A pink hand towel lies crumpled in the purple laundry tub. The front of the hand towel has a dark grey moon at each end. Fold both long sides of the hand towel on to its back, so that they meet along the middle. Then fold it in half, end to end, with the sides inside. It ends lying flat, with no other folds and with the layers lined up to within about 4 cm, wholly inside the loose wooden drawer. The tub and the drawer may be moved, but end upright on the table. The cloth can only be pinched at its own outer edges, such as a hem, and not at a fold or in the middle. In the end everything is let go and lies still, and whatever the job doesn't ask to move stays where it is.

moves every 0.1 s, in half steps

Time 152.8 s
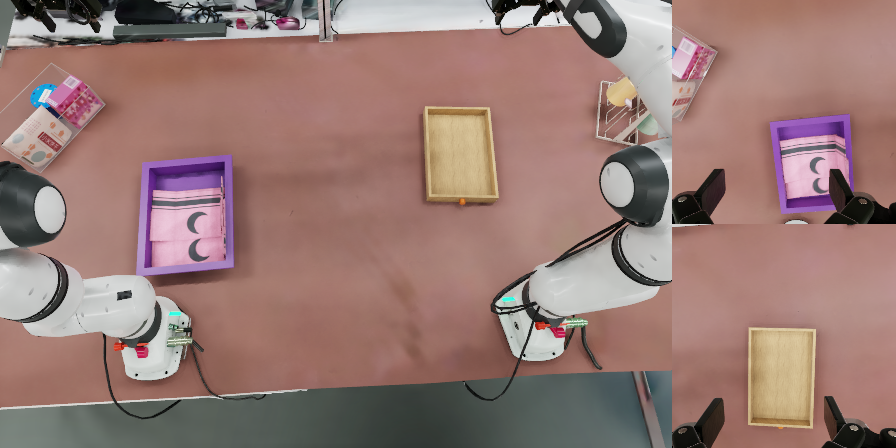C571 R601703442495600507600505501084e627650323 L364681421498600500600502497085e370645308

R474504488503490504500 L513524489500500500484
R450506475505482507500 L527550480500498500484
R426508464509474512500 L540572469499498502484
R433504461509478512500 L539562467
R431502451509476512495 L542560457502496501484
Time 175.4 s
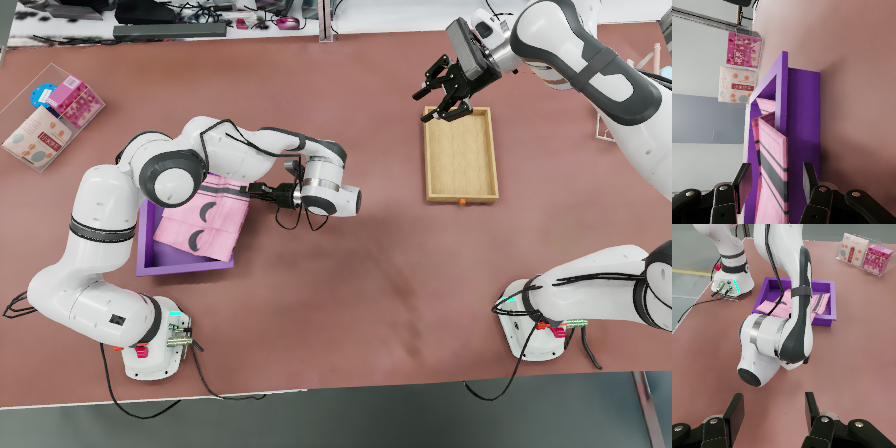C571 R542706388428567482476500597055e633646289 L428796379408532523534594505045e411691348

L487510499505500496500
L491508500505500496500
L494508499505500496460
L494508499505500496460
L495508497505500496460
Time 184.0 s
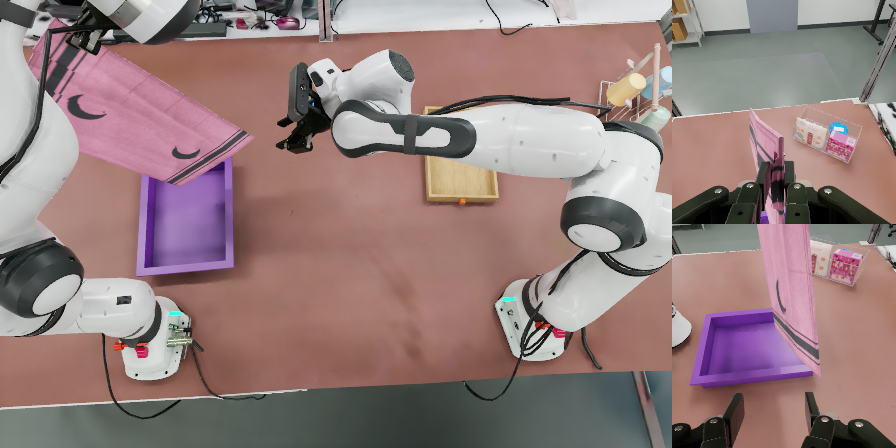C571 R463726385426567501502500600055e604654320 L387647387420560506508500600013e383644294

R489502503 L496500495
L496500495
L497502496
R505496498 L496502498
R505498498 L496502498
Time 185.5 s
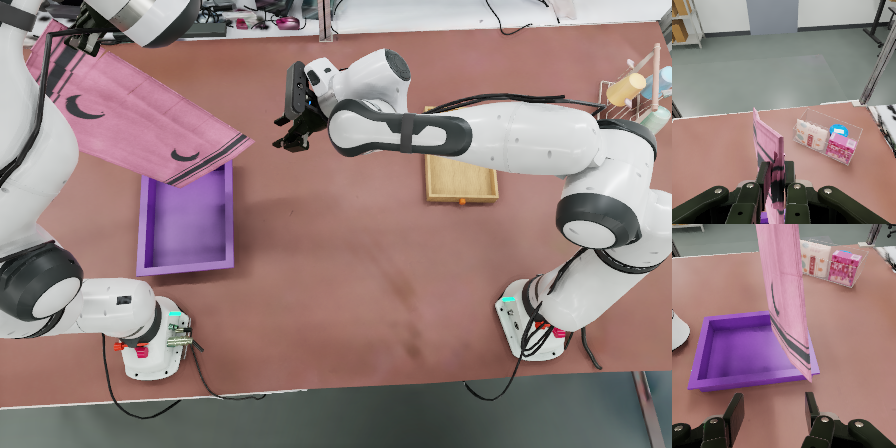C571 R461726386426567502502500600055e603655321 L387647387419559506507500600013e383643293

R505502496
R505502496
R504502497
hold
hold
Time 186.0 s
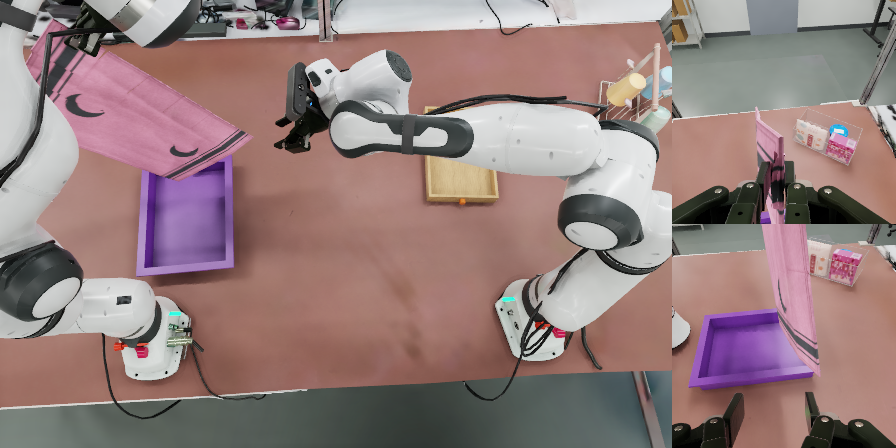C571 R462727385426567502502500600055e603655320 L387647387419559506508500600013e383643293

hold
hold
hold
hold
hold
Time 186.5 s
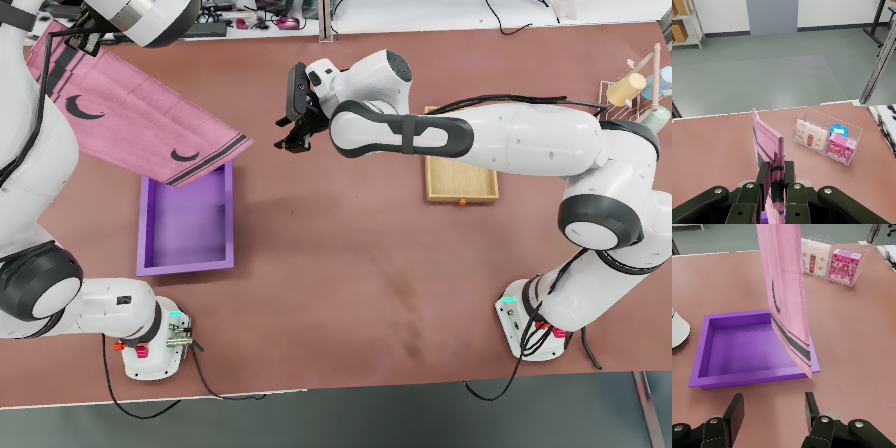C571 R462727385426567502502500600055e603655320 L387647387419559506508500600013e383643293

hold
hold
hold
hold
hold
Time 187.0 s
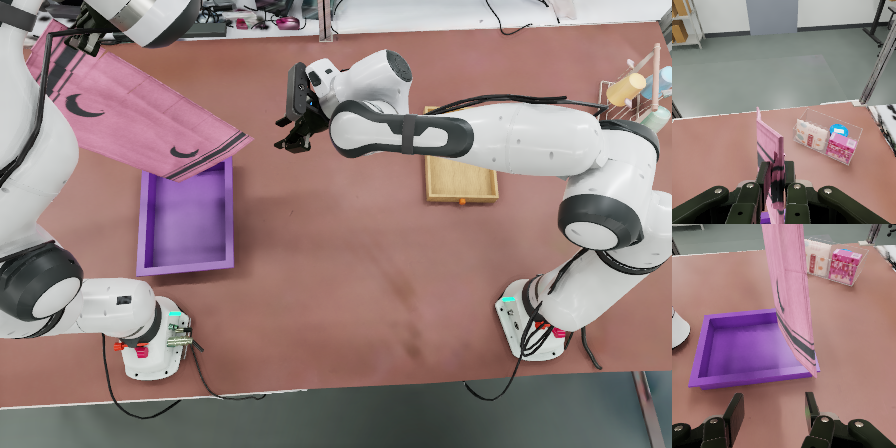C571 R462727385426567502502500600055e603655320 L387647387419559506508500600013e383643293

hold
hold
hold
hold
hold
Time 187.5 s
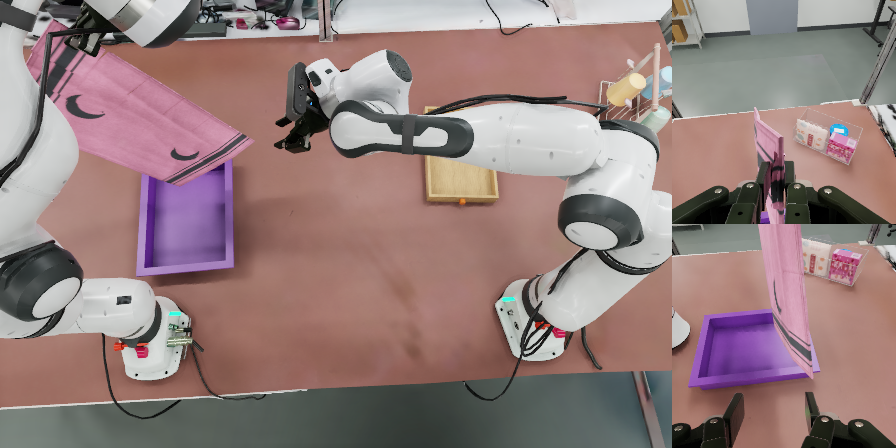C571 R462727385426567502502500600055e603655320 L387647387419559506508500600013e383643293

hold
hold
hold
hold
hold
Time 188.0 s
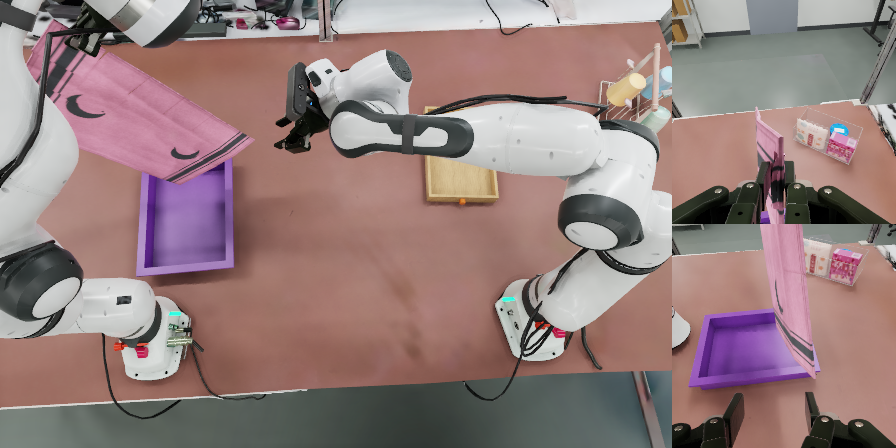C571 R462727385426567502502500600055e603655320 L387648387420559506508500600013e383643293

hold
hold
hold
hold
hold
